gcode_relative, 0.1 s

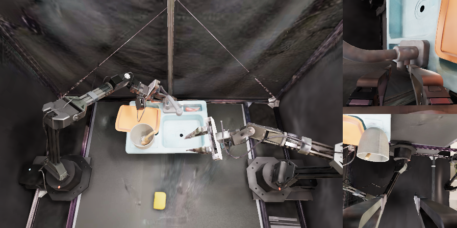R 71 -66 314, -9 89 -45, -99 -13 -6, 40. L 350 13 159, -15 -86 -49, -3 50 -87, 28. Camera -174 3 1055, 44 -1 -90, 1 -100 1

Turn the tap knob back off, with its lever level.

T1 G91 G1 X-0.2 Y-0.2 Z0.3 A0.0 B0.0 C0.0 S40.4
T2 G91 G1 X-0.5 Y-0.2 Z-0.3 A0.0 B0.0 C0.0 S27.6
